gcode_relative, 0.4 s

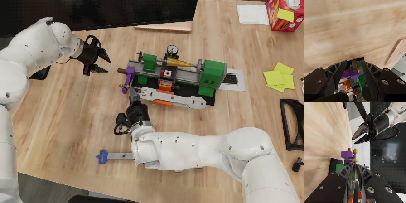R 491 113 104, 92 39 -7, 7 0 100, 8. L 594 239 100, 25 -48 -84, 94 -8 33, 39. Camera 81 -15 802, 47 6 -88, 13 -99 0

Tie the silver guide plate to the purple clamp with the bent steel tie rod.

T1 G91 G1 X0.6 Y0.6 Z0.0 A0.0 B0.0 C0.0 S0.0
T2 G91 G1 X0.0 Y0.0 Z0.0 A0.0 B0.0 C0.0 S40.1
